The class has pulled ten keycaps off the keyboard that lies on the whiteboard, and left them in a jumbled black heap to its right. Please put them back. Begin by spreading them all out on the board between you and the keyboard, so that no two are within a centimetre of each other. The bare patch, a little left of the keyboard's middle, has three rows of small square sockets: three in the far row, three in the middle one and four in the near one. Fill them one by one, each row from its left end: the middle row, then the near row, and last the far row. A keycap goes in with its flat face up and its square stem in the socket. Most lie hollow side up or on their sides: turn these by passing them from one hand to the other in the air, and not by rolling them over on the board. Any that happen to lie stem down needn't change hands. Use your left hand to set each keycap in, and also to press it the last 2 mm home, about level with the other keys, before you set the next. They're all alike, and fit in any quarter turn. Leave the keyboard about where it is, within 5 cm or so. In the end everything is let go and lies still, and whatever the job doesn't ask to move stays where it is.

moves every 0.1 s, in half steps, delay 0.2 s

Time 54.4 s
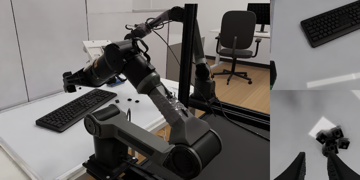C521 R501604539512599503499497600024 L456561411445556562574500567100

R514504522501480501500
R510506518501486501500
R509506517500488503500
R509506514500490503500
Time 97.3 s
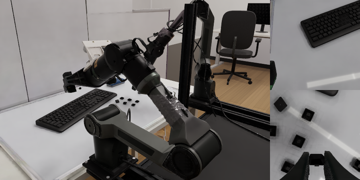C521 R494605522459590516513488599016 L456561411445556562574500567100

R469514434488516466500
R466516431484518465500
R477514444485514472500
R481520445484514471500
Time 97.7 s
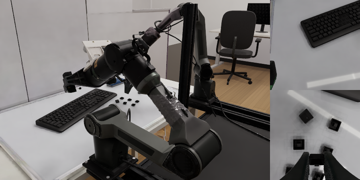C521 R487606512476596515519490598016 L456561411445556562574500567100

R482526449483512469500
R485524455485510472500
R494530460485510472500
R500534469487510473500
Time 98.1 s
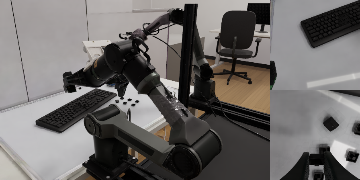C521 R481609504491599508528495596016 L456561411445556562574500567100

R501536473485510475500
R504530479487508479500
R505526486491504483500
R507524493494502489500
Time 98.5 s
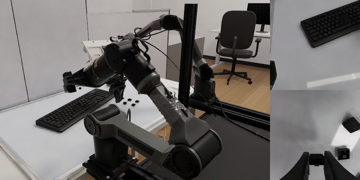C521 R480613500503600501533498594016 L456561411445556562574500567100

R508526494497502492500
R508526494496502493500
R506526494496502493500
R503520494497500494500
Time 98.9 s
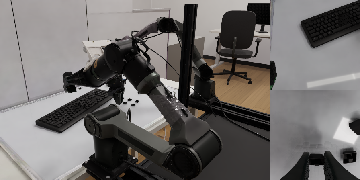C521 R480616499508600499534498594016 L456561411445556562574500567100

R503514494
R503510494
R504508496
R506508494
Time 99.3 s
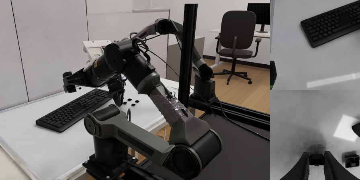C521 R480618499510600498535498594016 L456561411445556562574500567100

R506508494
R504506496
R504504496
R503502497
hold
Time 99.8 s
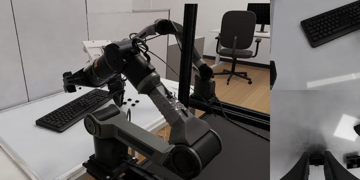C521 R481619499510599498535498594016 L456561411445556562574500567100

hold
R503500500500500500514
R503502500500500500508
hold
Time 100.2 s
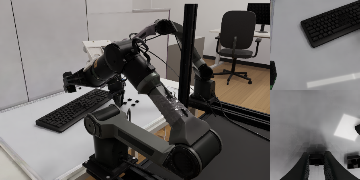C521 R481619498511599498535498594018 L456561411445556562574500567100

hold
hold
hold
hold
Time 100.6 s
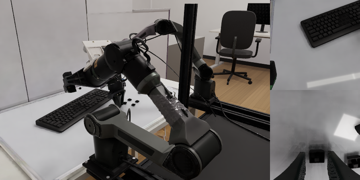C521 R481619498511599498535498594024 L456561411445556562574500567100

R503456508500494500500
R507410518500486500500
R520410542501482501500
R528430563501480501500
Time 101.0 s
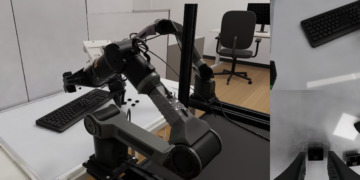C521 R482617499512599498533498594024 L456561411445556562574500567100

R537456577503482500500
R533480557504486499500
R536488560504486499500
R538492567503484500500
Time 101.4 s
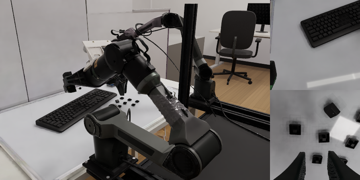C521 R485606507511599498524500597024 L456561411445556562574500567100

R541494579504482501500
R526494565504486501500
R525494563506486503500
R531494569503484503500
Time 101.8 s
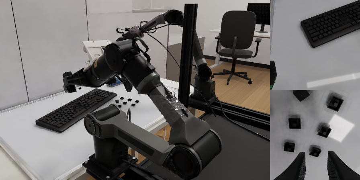C521 R492606516513599499516499599024 L456561411445556562574500567100

R538494579503482503500
R528494563503486503500
R528494563506484503500
R531494569506484503500
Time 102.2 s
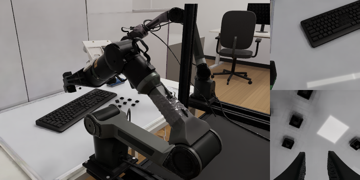C521 R498605526513599500509499600024 L456561411445556562574500567100

R535494573504482501500
R529494565504486501500
R523504551504488501500
R519510541503490503500
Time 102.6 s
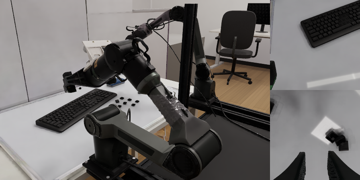C521 R503605536512599501501499600024 L456561411445556562574500567100

R516514535503490503500
R513512532504492501500
R509508528504494501500
R507508524504494501500
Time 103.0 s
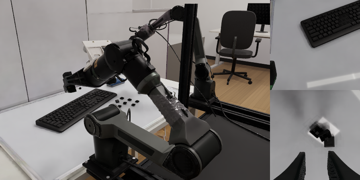C521 R506607542512599501496499600024 L456561411445556562574500567100

R509508522
R510510521
R510510521503496500500
R507508518
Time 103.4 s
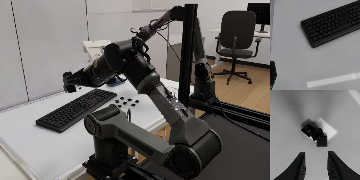C521 R507608544511599502494498600024 L456561411445556562574500567100

R503506514
R502504510
R503502508
R503502508
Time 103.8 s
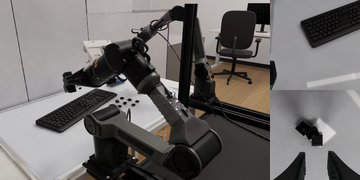C521 R508609546510599503493498600024 L456561411445556562574500567100

R502502507
R500502506
R500502503
hold
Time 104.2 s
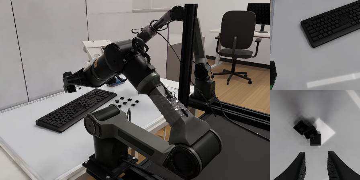C521 R508609547510599503492497600024 L456561411445556562574500567100

hold
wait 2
R506516500496502510500
R510530501495502520500
R513536498495502523500
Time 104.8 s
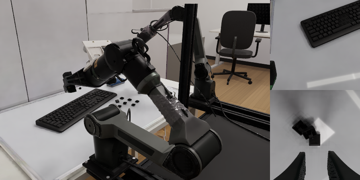C521 R508610547510599504492497600024 L456561411445556562574500567100

R504524496495502520500
R497516497496502513500
R493512499497502506500
R494514497
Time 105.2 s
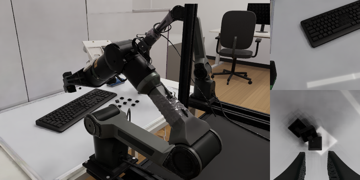C521 R511616547502600501492499600024 L456561411445556562574500567100

R497518494
R499518496497502500500
R500518494
R500516494496502499500
